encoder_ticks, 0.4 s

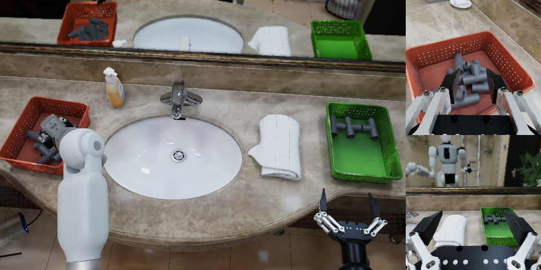R joints -96 91 50 129 9 -2 -14, 427 -315 265, 100 -3 2, -3 -100 0, 103. L joints 37 -83 -40 -87 -32 35 -57, 621 498 151, 55 67 -50, 82 -55 15, 41. Camera 63 -14 1001, 55 5 -83, 8 -100 0
959,3085,2614,3520,2147,2022,1893,103,2473,1099,1595,1058,1679,2451,1395,41

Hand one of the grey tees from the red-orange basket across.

959,3085,2614,3520,2147,2022,1893,103,2239,1110,1550,1367,1586,2414,1242,41
